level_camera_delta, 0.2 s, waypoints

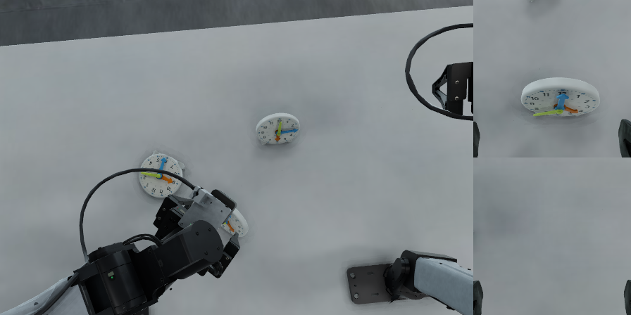R 343 500 257, -5 88 47, 99 0 10, 98. L -46 674 80, 37 79 49, 80 -1 -60, 97. Camera 802, 0 96 28, 100 0 0

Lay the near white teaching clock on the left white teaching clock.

R500500500500500500501 L502504500506504499501
